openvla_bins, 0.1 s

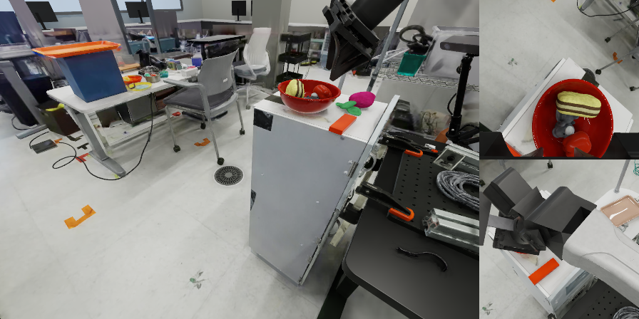R 208 -198 426, -50 44 75, 4 -85 52, 38. Camera 226, -1 -78 -63

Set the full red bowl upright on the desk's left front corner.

126 132 124 130 128 123 113
